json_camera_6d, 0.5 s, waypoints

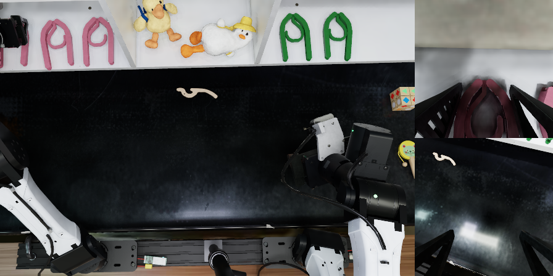R 224 31 755, -18 -27 95, 95 -30 10, 92. L -490 -287 869, -2 -56 83, 100 -2 1, 68. Camera 891, 1 -24 -97
{"right": {"position": [0.224, 0.031, 0.755], "rotation": [-0.259, -0.915, -0.309, 0.948, -0.301, 0.098], "gripper": 0.092}, "left": {"position": [-0.490, -0.287, 0.869], "rotation": [-0.013, -0.830, -0.558, 1.000, -0.020, 0.006], "gripper": 0.068}}

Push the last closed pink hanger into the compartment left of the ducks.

{"right": {"position": [0.224, 0.031, 0.754], "rotation": [-0.260, -0.915, -0.309, 0.948, -0.303, 0.098], "gripper": 0.092}, "left": {"position": [-0.489, -0.281, 0.844], "rotation": [-0.014, -0.783, -0.622, 1.000, -0.024, 0.007], "gripper": 0.092}}
